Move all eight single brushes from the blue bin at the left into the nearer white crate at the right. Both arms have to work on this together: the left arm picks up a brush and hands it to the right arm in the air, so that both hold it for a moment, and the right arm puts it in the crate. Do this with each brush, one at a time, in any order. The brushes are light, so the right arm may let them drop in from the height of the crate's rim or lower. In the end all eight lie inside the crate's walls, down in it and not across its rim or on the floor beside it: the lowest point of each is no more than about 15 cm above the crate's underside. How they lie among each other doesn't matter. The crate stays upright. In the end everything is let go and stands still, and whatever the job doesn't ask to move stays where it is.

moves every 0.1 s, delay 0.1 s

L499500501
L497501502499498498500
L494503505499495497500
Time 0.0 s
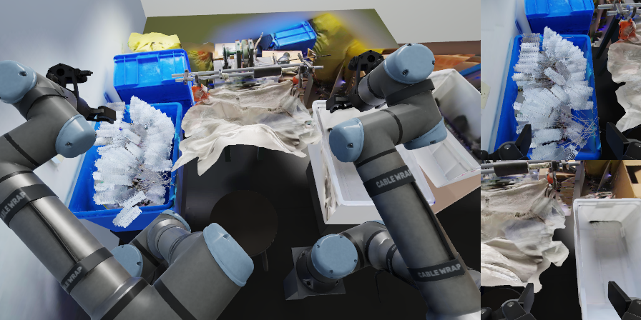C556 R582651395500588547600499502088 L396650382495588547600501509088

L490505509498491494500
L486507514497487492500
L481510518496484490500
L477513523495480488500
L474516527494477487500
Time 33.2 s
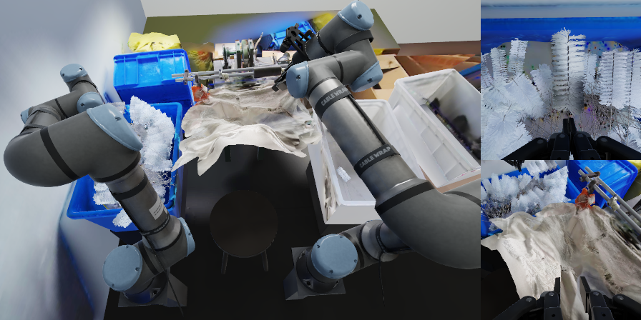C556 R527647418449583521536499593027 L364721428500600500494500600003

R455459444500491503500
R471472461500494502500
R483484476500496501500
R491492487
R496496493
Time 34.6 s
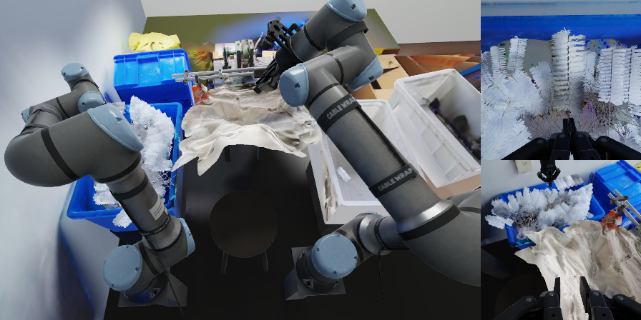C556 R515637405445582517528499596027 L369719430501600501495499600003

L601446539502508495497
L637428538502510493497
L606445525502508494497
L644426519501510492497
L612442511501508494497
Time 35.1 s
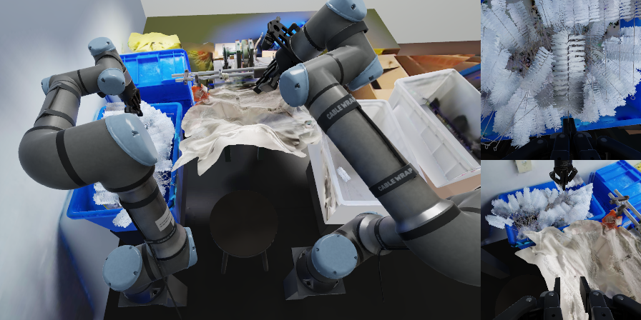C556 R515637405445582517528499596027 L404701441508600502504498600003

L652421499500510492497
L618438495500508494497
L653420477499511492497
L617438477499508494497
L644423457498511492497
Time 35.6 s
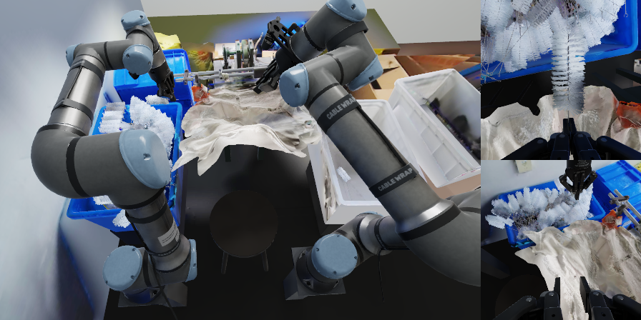C556 R515637405445582517528499596027 L445679439515599501514497599003

L609441463498508494497
L626429444497510493497
L594446454498507495497
L602440440497508494497
L596442436497508494497
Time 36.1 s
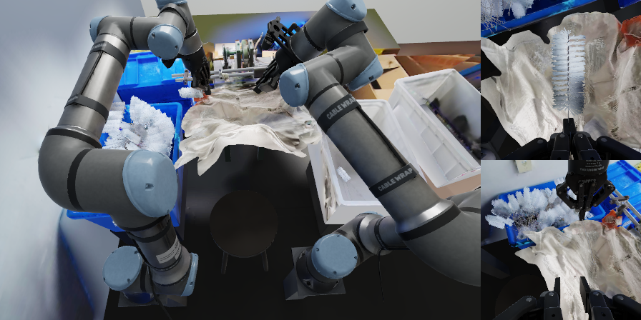C556 R515637405445582517528499596027 L479660425521598497522498597003

L574454448497506496497
L558463455498505497497
L536477471498503498497
L521486482
L511493490
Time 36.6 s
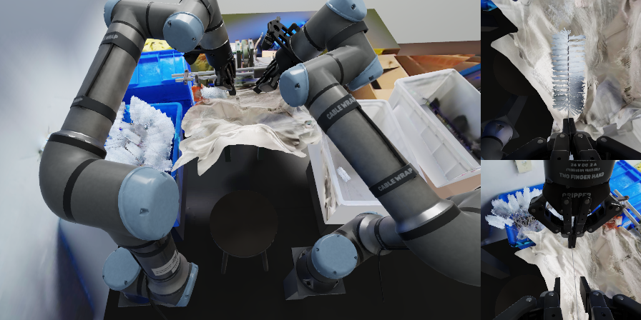C556 R515637405445582517528499596027 L497649411525597493527500596003

L505496495
L503498498
L501499499
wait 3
L499494499
L498489499
L496484499
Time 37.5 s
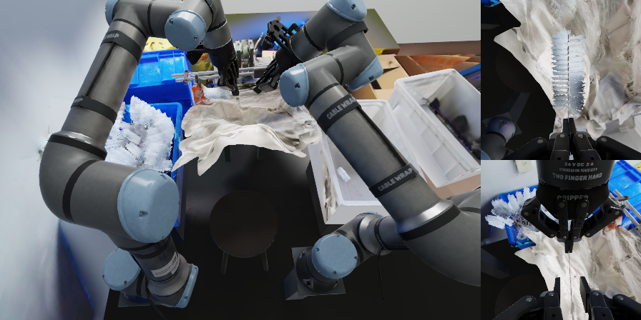C556 R515637405445582517528499596027 L499647409525597492528500596003

L495481499
L495483500
L495486501
L497490501
L498495501
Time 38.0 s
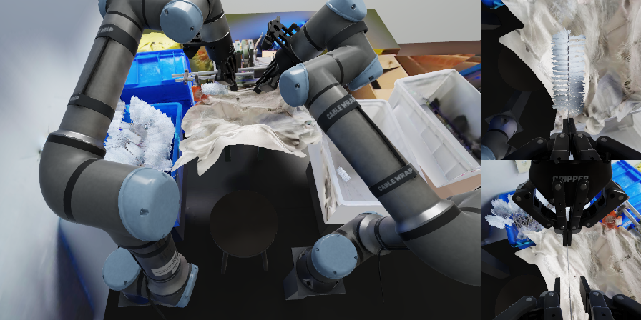C556 R515637405445582517528499596027 L497642409525597493528500596003

L499498501
hold
hold
hold
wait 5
R500501500500500500474
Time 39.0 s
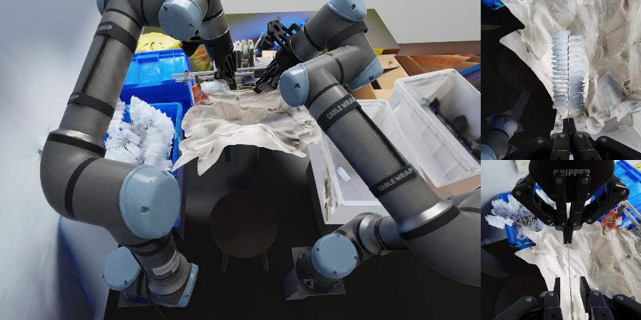C556 R515637405445582517528499596027 L497641409525597492528500596003

R500501500500500500474
R500501500500500500474
hold
R500501500500500500485
hold
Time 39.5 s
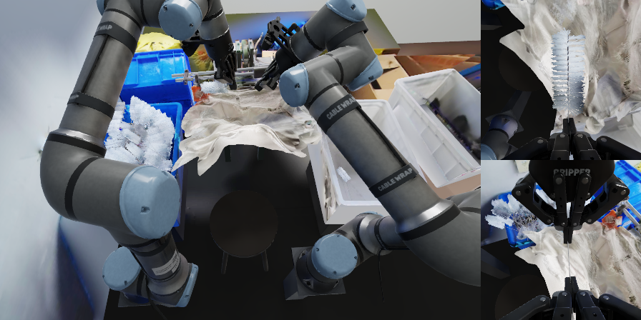C556 R515637405445582517528499596004 L497641409525597492528500596003

hold
L500499500501500500514
L500498500501500500512
L498493501501500500512
L497487501500500500512
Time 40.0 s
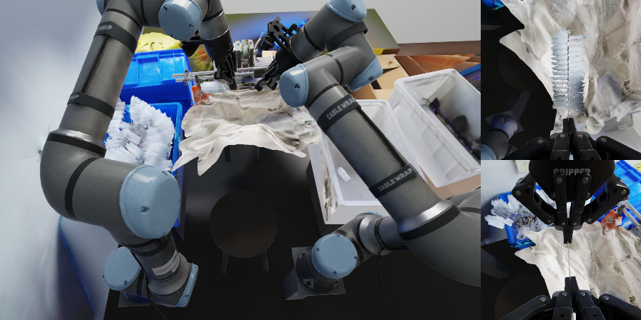C556 R515637405445582517528499596004 L497641409525597493528500596013

L495482501
L494480501
L495485501
L497489501
L498494501
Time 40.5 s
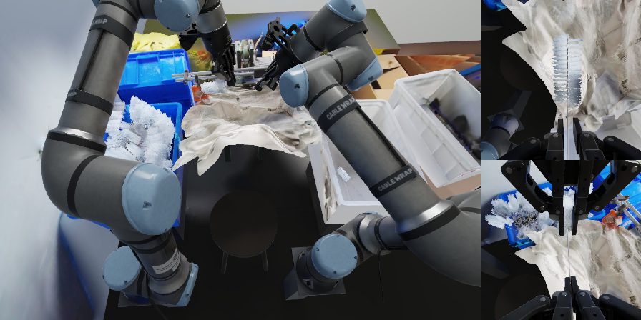C556 R515637405445582516528499596004 L496636409525597493528500596015

L499497501
hold
hold
hold
hold
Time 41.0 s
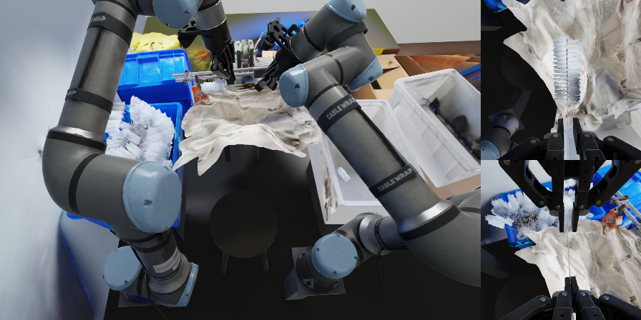C556 R515637405445582517528499596004 L496635410525597492528500596015

R501502504
R506508514499502501497
R515518529499504502497
R527531546498506503497
R543546564498508504497
R562560578498511505497
R584573588499513507497
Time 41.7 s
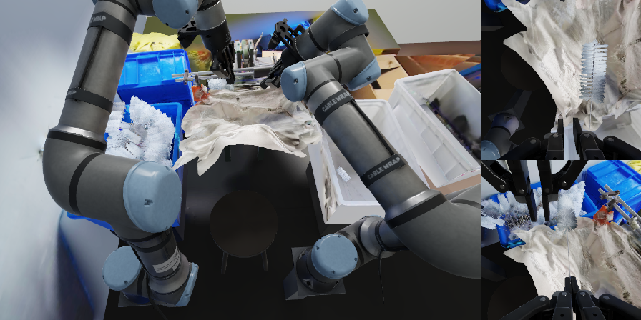C556 R523645417444581519533501594004 L496635410525597492528500596015

R571560569500511506497
R590568570500512507497
R610577567501514508497
R592563551501511507497
R616575549502514508497
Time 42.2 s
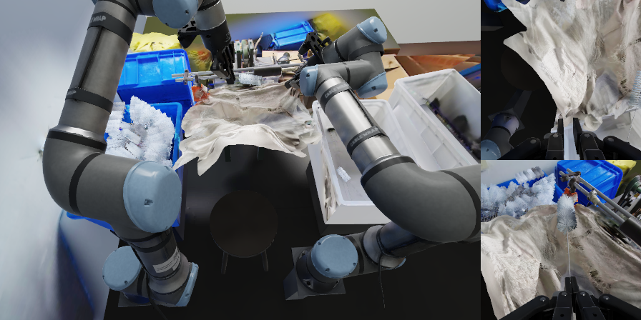C556 R550666439441577526545504589004 L496635410525597492528500596015

R588556532502510506497
R613569529503513507497
R587553518503510506497
R613567513504513507497
R587552506503510505497
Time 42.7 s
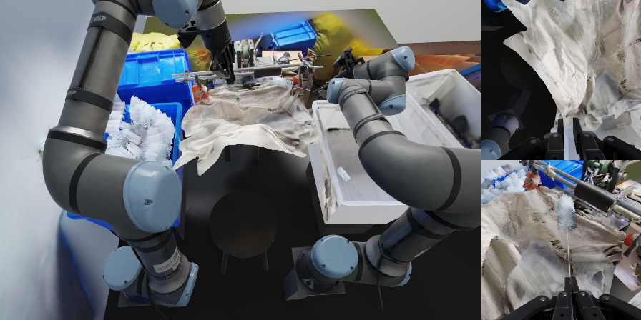C556 R580684448440571536556505583004 L496635410525597492528500596015

R613566498505513507497
R587551495504510505497
R609563484506513506497
R623571471508515507497
R601559473507513506497
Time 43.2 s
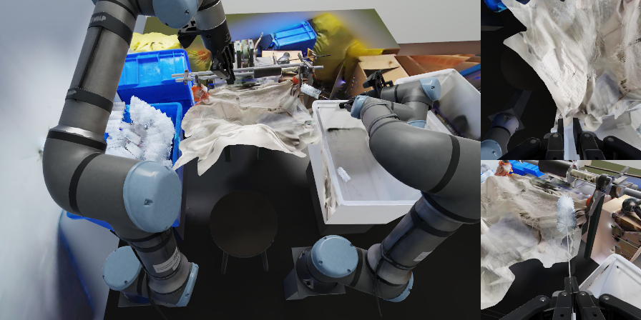C556 R611702446441566547565504576004 L496635410525597492528500596015

R608563461508514506497
R606563452509515505497
R583550459507512504497
R580550453507512504497
R572545452507511503497
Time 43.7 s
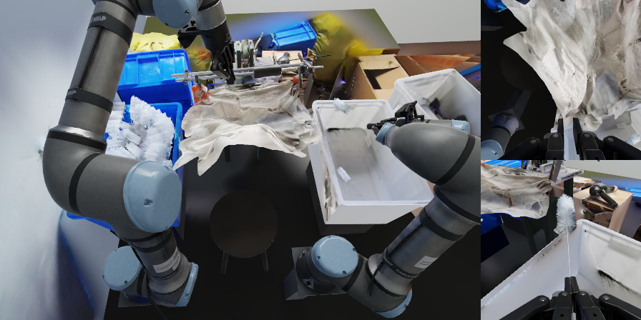C556 R642719433446558561575502566004 L496635410525597492528500596015

R563541454506510503497
R549532461505509502497
R532522473504506501497
R518514483502504501497
R509508491
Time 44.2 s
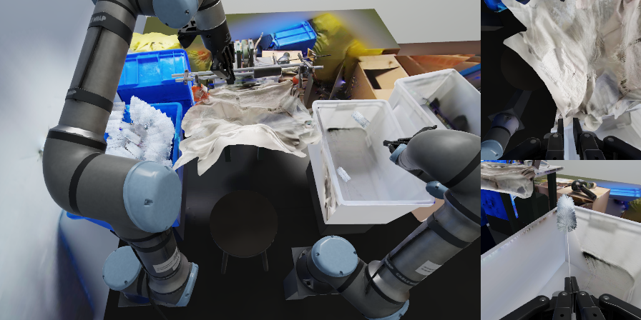C556 R657729422451554568581500559004 L496635410525597492528500596015

R504504495
R501503498
R500502498
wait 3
L493506508
L474521528502498502500
L444545557503495504500
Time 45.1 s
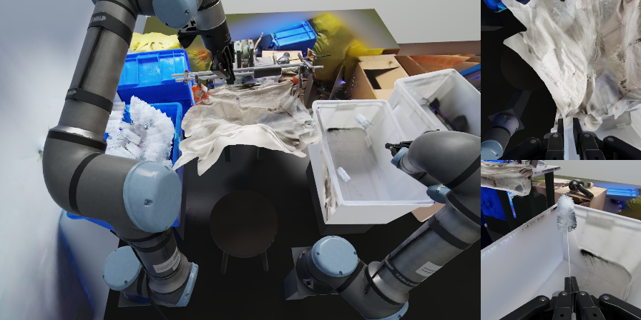C556 R658730420451553569582500558004 L495636411525597493528500596015

L405574586503491506500
L414567575503492505500
L433552556502494504500
L406568563502492505500
L426554547501494504500
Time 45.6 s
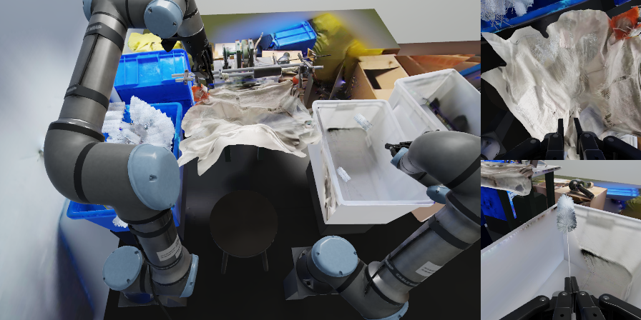C556 R658730420451553569582500558004 L473653431521598498521498598015

L380583560501491507500
L402567546501493506500
L360593549501490508500
L389574534500492506500
L416556523500494505500
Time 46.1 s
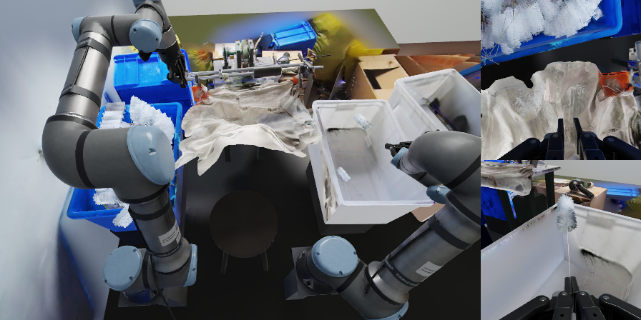C556 R658730420451553569582500558004 L440675448514599501512497599015

L385575518500492506500
L410559512500493505500
L369584505499491507500
L397567501499493505500
L372583490498491507500
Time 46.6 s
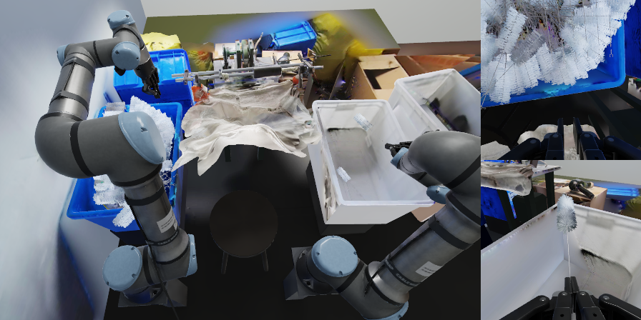C556 R658730420451553569582500558004 L409695454508600502504498600015

L404563489498493505500
L392571479498492506500
L396569473498492505500
L411560474498493504500
L436544479498495503500
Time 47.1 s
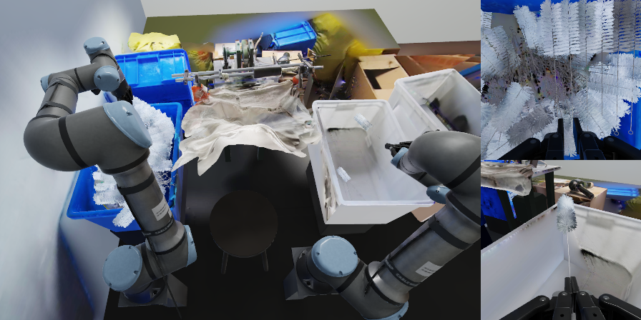C556 R658730420451553569582500558004 L377715450502600501496499600015

L461528486499497502500
L479516492
L490509496
L495506498
L498504499
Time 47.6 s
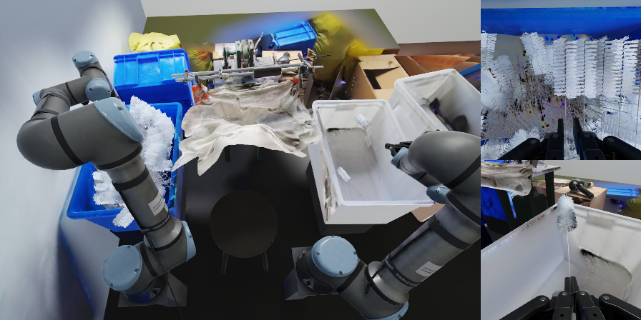C556 R658730420451553569582500558004 L367722447500600500494500600015

L499503499
hold
hold
hold
hold
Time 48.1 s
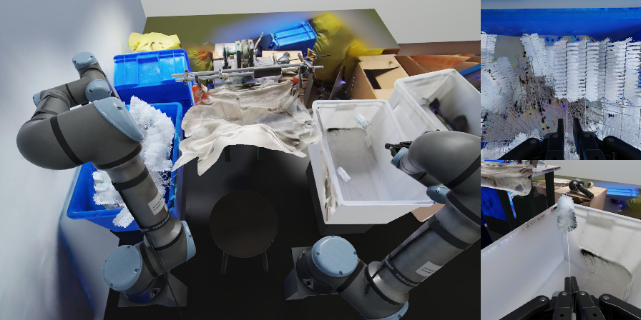C556 R658730420451553569582500558004 L367723446500600500494500600015

hold
R500506500495500496497 L501504501
R500511500490500492497 L501508500
R500516500486500489497 L501512500
R500519500483499487497 L500515500
R501521499482499486497 L500516501
R501522499481499485497 L500517501
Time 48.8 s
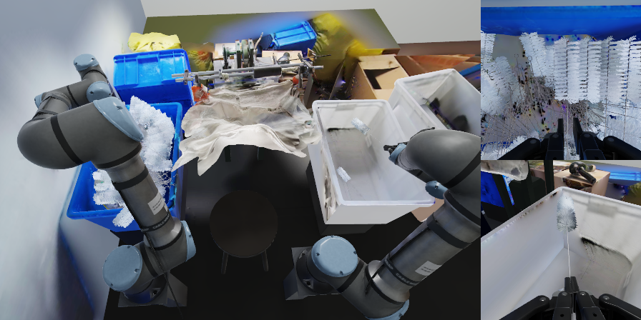C556 R658735420456566561582500558004 L367725446500600500494500600015

R501522499480500484497 L500517501
R501522499480500484497 L501517500
R501521499480500484497 L501517500
R501521499480500484497 L501517500
R502521499480500484497 L501515500
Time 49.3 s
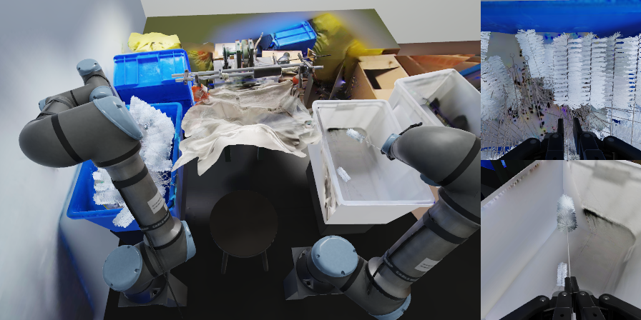C556 R658742420468583545581500558004 L367731446500600500494500600015

R502521499480500485497 L500513500
R502521499480500485497 L500509501500499500485
R501521499480500485497 L500507501500499500485
R501515499485500488497 L500504501500499500485
R500510500490500492497 L501502500
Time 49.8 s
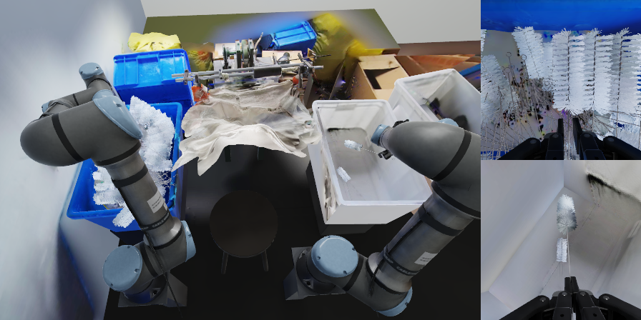C556 R659748419481595526582500558004 L367734446500600500493500600003

R500505500495500495523 L501501500
R500502500497500497523
R500496501500500500523 L501498500
R500490501503500502523 L501495500
R500484501505500503514 L501489500
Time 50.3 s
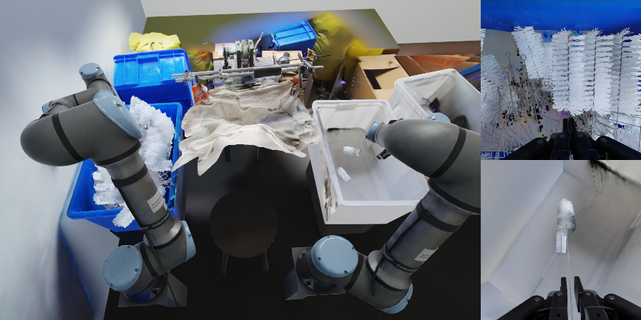C556 R659749419485597521582500558027 L367734447500600500493500600003

R500479501506500504500 L501484500
R500477501507500505500 L500478501
R499477501507499505500 L500475501
R499476500507499505500 L500474501
R500476500507500505500 L500473501
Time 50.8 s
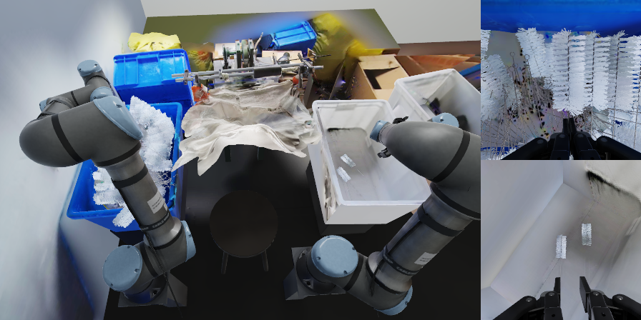C556 R659743419480594528581500558027 L367729446500600500493500600003

R500475501507500505500 L500473501
R500475501507500505500 L500473501
R500481501505500504500 L500478501
R500487501503500503500 L500484501
R500492500 L500489501
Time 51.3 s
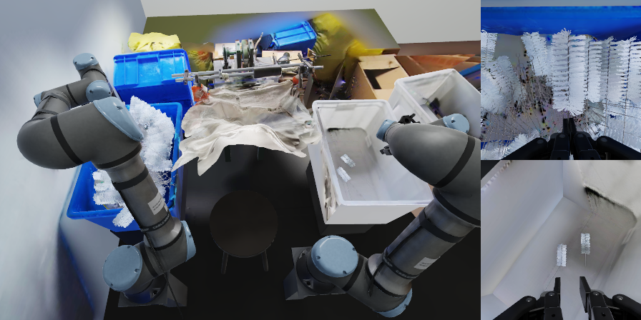C556 R659737420476591533581500558027 L367723446500600500493500600003

R500495500 L500493501
R500497500 L500495501
R501498500 L500496501
L500498501
hold
